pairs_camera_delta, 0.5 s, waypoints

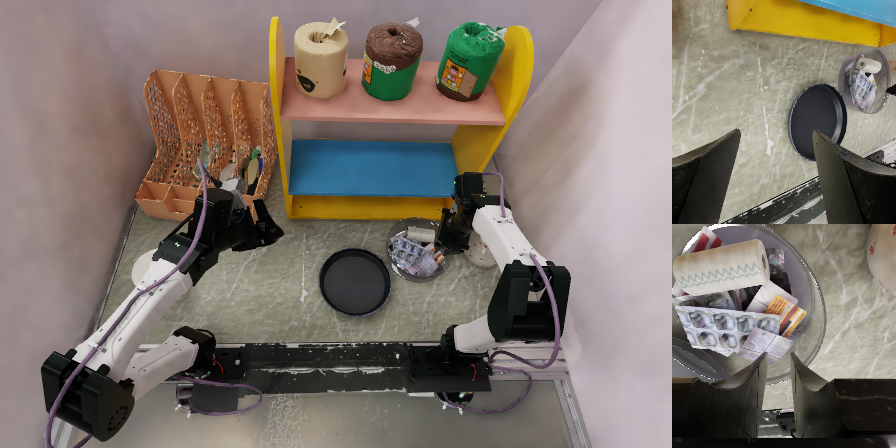R 283 68 977, -5 28 96, 95 32 -5, 21. L -162 21 858, 40 -26 88, 88 -17 -45, 68. Camera 944, 4 -52 -85

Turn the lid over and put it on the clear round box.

R: position x=-107 y=-16 z=-10 rotation rx=+1.8 ry=-20.8 rz=-32.0 grip=+6 | L: position x=+0 y=+0 z=+0 rotation rx=+0.0 ry=+0.1 rz=+0.0 grip=-1
